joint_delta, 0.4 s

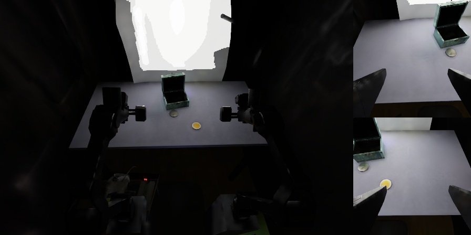R joints 1 71 74 -44 0 0, 356 -245 265, 75 1 -66, 1 -100 0, 86. L joints 0 70 74 -44 -1 1, 353 248 278, 77 0 -63, -1 -100 -2, 86. Camera -129 53 804, 64 -3 -76, -2 -100 2

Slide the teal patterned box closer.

L448570493573455460447
